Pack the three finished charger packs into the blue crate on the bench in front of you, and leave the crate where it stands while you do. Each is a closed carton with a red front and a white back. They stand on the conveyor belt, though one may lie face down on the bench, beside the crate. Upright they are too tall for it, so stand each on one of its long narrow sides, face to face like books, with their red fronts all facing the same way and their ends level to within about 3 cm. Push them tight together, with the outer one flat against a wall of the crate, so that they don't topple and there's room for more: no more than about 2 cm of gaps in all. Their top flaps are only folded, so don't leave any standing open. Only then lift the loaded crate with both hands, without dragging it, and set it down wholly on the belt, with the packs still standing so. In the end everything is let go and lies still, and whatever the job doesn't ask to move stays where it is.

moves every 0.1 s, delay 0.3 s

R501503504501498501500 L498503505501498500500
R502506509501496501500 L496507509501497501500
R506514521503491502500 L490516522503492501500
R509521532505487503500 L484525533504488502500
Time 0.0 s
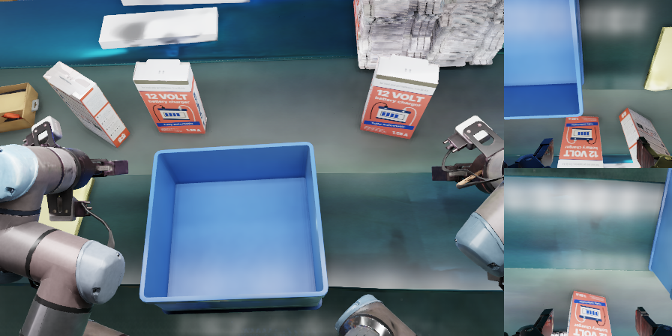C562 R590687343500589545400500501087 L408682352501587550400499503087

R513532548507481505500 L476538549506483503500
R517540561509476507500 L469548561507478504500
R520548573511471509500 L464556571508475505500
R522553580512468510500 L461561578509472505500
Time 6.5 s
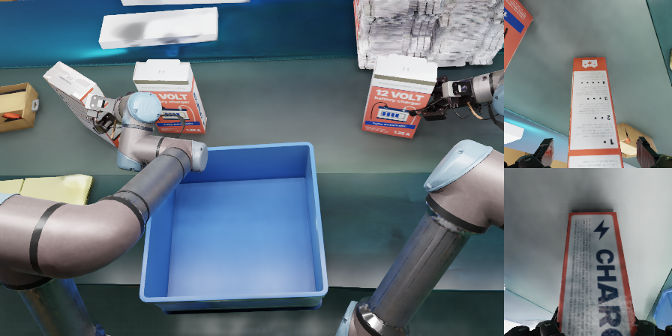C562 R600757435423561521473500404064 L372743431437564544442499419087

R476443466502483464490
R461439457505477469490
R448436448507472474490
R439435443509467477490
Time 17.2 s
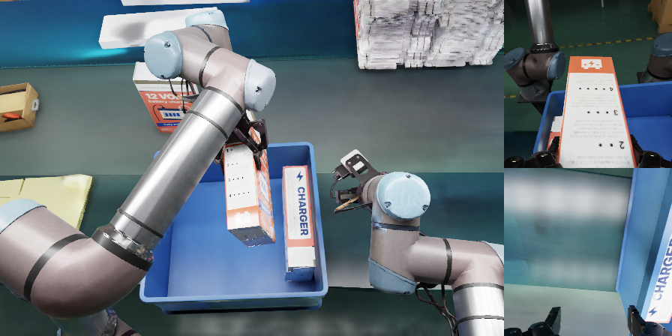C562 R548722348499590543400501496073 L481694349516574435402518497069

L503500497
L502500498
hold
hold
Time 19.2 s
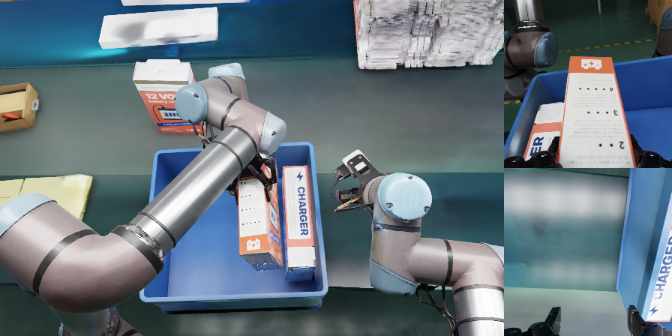C562 R548722348499590543400500498073 L485729345515570430402519498069

L509542500
L511527501
L513517501
L512510501
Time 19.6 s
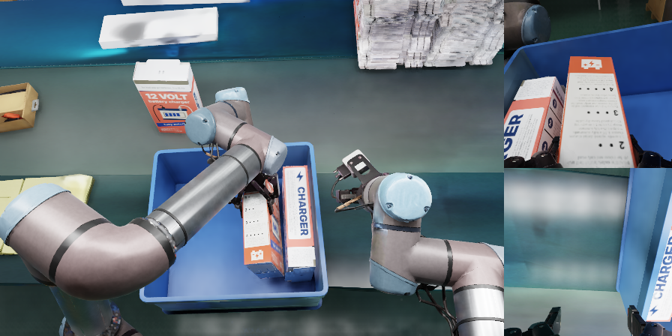C562 R548722348499590543400500498073 L486748344515570430402519498069

L510506501
L507504501
L505502501
L504501501
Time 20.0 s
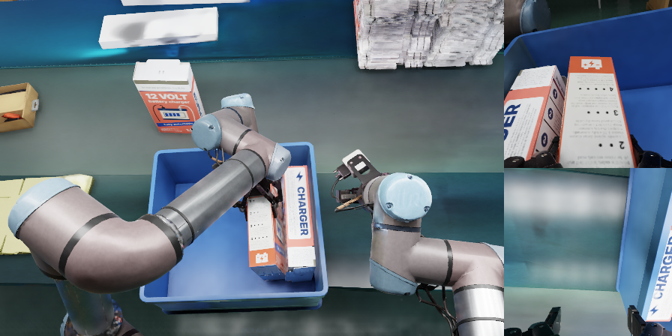C562 R548722348499590543400500498073 L488753344515570430402519498069

L502501501
L502501501
L501501501
L501501501
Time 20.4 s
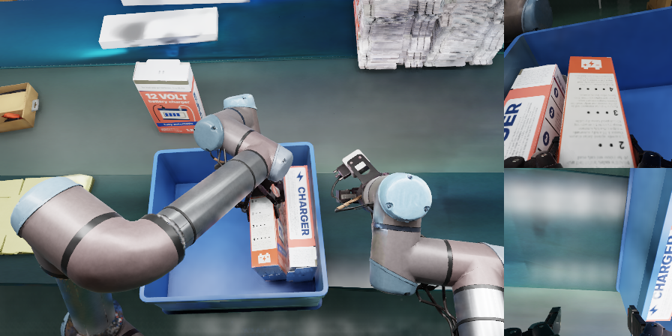C562 R548722348499590543400500498073 L489753344515570430402519498069

L501502501
L501502501
L501502501
L501502501
L501501501
L501501501
L501501501500501499516
L501500501500501499516
L501499501500501499516
L501499501500501499516
L500497501500500500511
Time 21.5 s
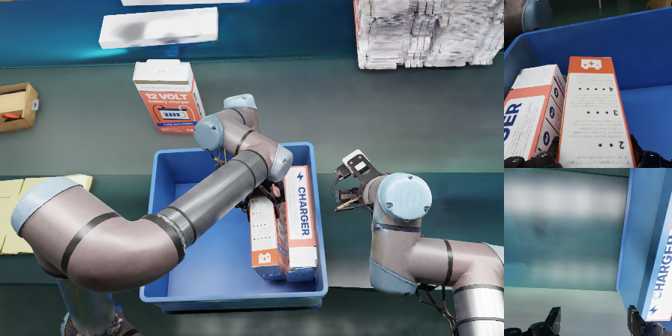C562 R548722348499590543400500498073 L489753344515570430402519498069

L500496501
L500490501
L501485501
L501476501
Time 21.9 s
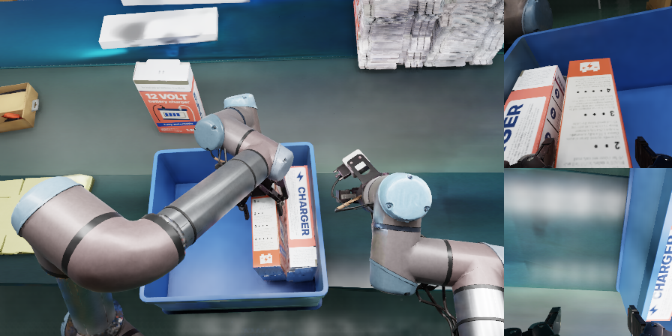C562 R548722348499590543400500498073 L490753344515570430402519498085

L501470501
L501460501
L500452501
L498444505502499502500
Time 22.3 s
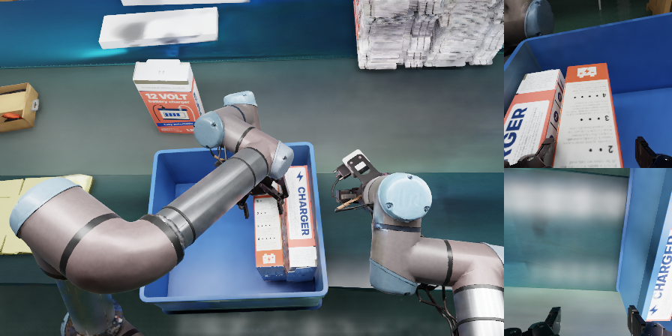C562 R548722348499590543400500498073 L490749344515570430402519498085

L495440509504498503500
L488446523509493509500
L482453536514489515500
L472468555521482523500
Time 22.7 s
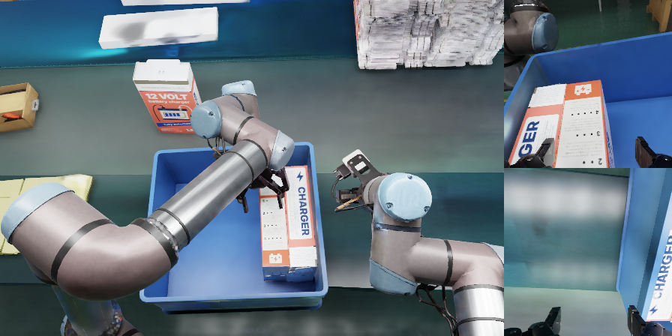C562 R548722348499590543400500498073 L490739345515570430402519498085

L466481570527477529500
L460491582531473534500
L457497590534471537500
L455500594536469538500
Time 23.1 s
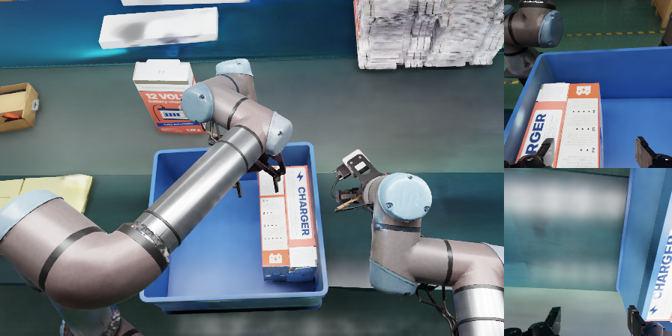C562 R548722348499590543400500498073 L487728352512578439401508491085

L454501596537469539500
L454507597537469540500
L455511597537469540500
L455518596537469540500
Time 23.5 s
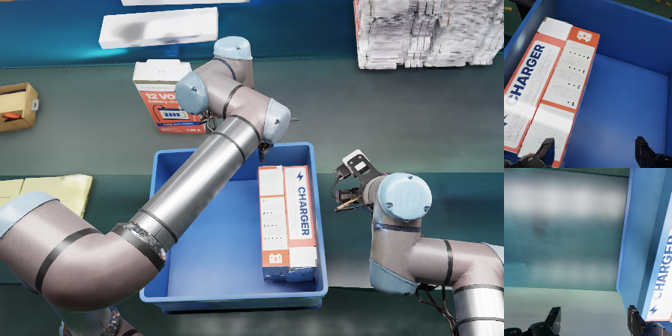C562 R548722348499590543400500498073 L477727373497593464406485468085

L455524596537469540500
L455529596537469540500
L455533595538469540500
L455535595537470540500
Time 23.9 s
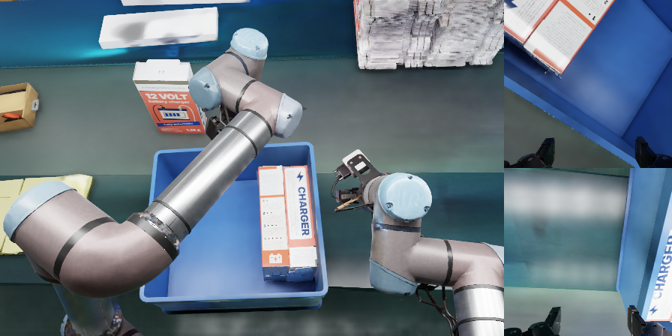C562 R548722348499590543400500498073 L467730396471595491426472439085

L455536594537470540500
L458534587534473537500
L461532580532475534500
L469526563525480527500
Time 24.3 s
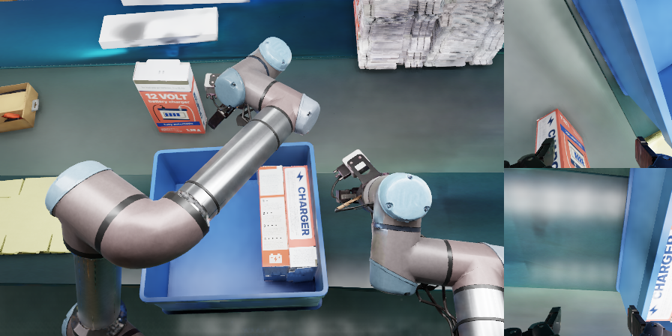C562 R548722348499590543400500498073 L457737419442581507455476414085

L476520549520485521500
L484514532513490514500
L489509519508494508500
L493505511504497504500
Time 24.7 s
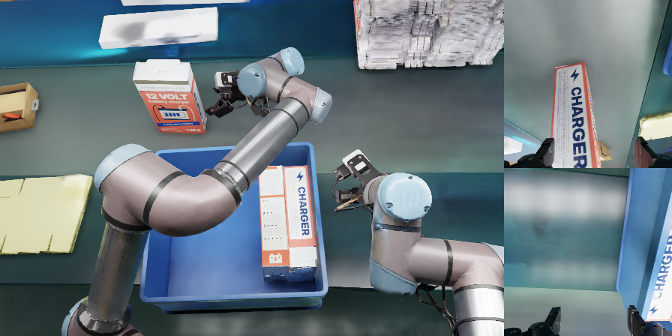C562 R548722348499590543400500498073 L448745439420559511480492402085

L496503506502499502500
L497502503
L498501502
L498501501
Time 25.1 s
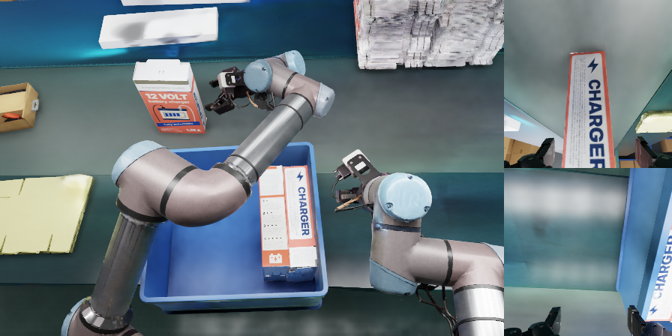C562 R548722348499590543400500498073 L446747444415551511487499401085

hold
hold
hold
hold
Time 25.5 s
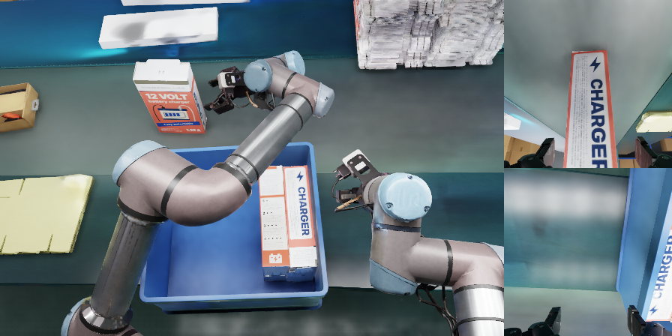C562 R548722348499590543400500498073 L445747445414550511487500401085

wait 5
L498500501
L494502501
L485508502
L476512503
L467517504
L461521505500499500500
L459522505
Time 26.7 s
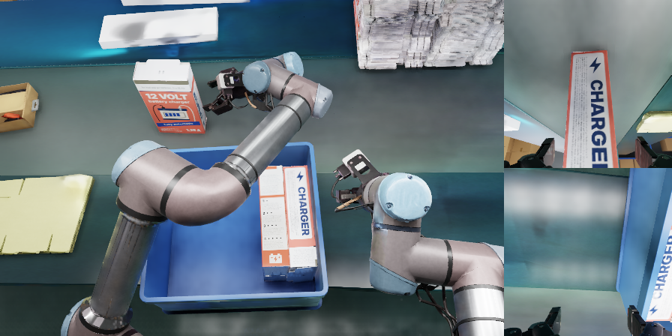C562 R548722348499590543400500498073 L444749445414550511487499401085

L459522505
L466518504
L472514504
L481509503
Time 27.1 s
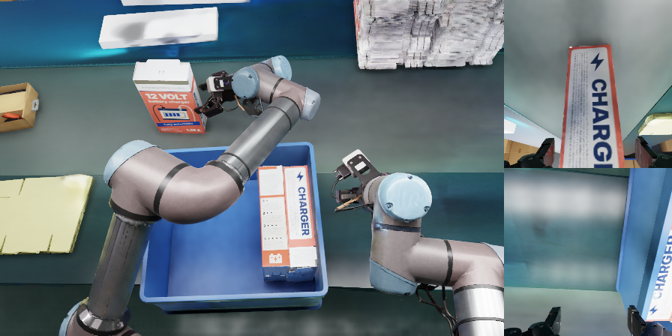C562 R548722348499590543400500498073 L435754447414550511487499401085

L488505502
L494502501
L497500501
hold
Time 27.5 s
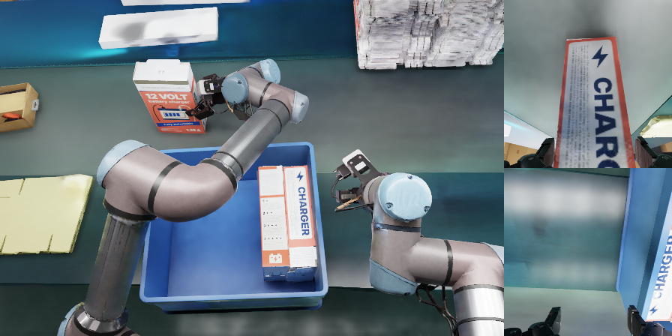C562 R548722348499590543400500498073 L428758448414550510488499401085

hold
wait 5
L500500500500499500460
L499501500500499500460
L499501500500499500460
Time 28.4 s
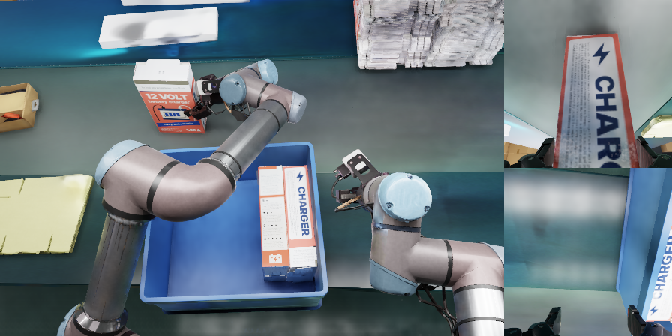C562 R548722348499590543400500498073 L427758448414550510488499401085

L499502499
L499503499499500501460
L499504499499500501460
L500502499499500498460
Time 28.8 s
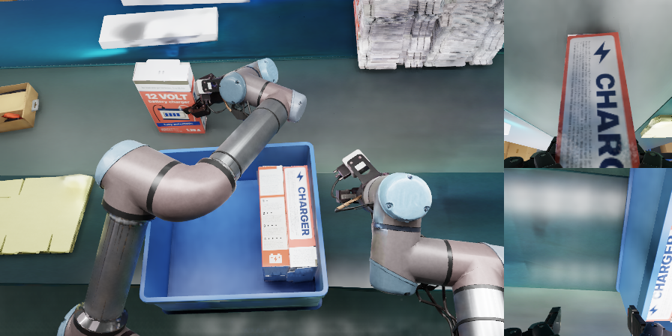C562 R548722348499590543400500498073 L427757448414550510488500401069

L501500499499500495460
L505493499498500487490
L507487498498500479490
L512475496498499470490
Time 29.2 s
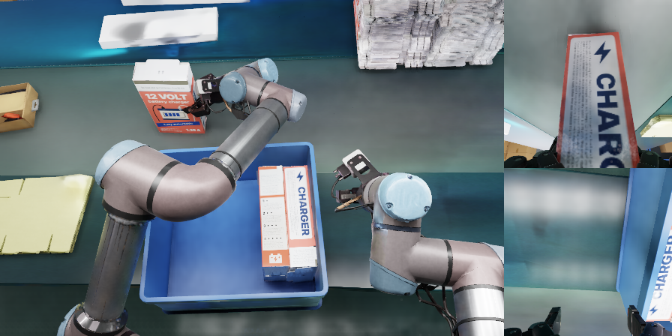C562 R548722348499590543400500498073 L427757448414550510488500401067

L518465494499499463490
L521453487501495461490
L524444480503492461490
L526433468506486465490
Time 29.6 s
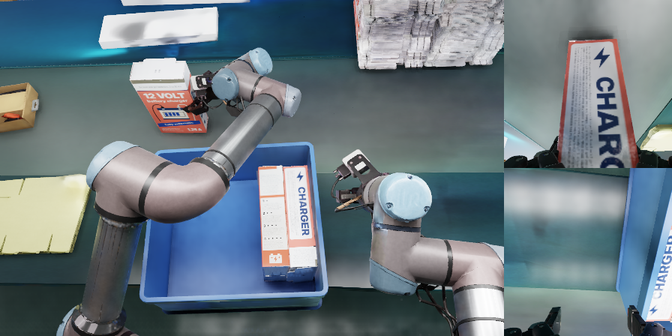C562 R548722348499590543400500498073 L428755447423563508489499401066

L527424459508481470490
L527417449510476475490
L526413442510473479490
L526411438510471481490
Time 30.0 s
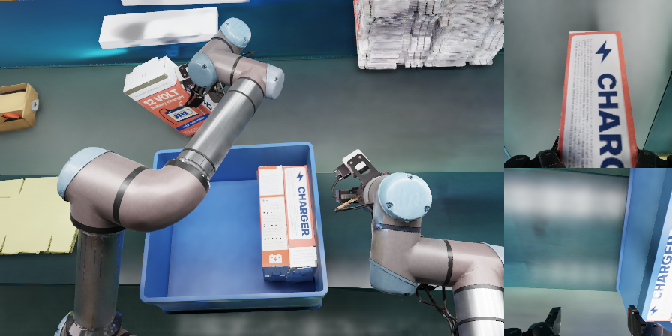C562 R548722348499590543400500498073 L433743443446584504496502400063

L526410435510470483490
L528410434510469483490
L528409433510469484490
L528412432511468484490
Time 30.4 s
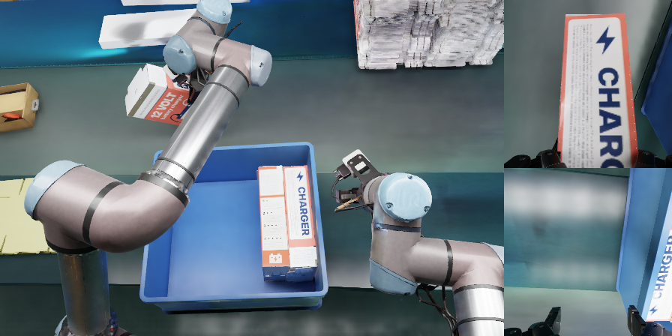C562 R548722348499590543400500498073 L439723430463593500519508402062

L528414431511468483490
L529428428512466482490
L530441425512465481490
L532464419513462480490
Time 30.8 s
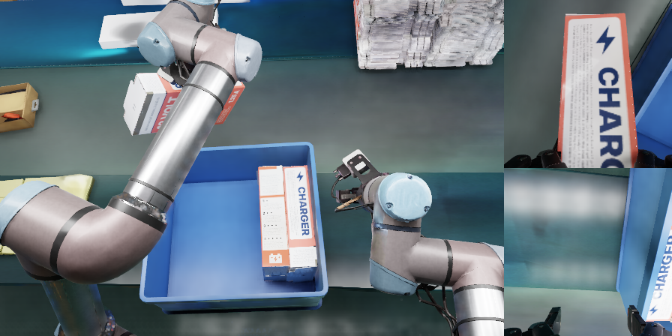C562 R548722348499590543400500498073 L445701414476597500545511412061

L535482415513459479490
L537502410514456477490
L538516406515455476490
L538526405515454476490
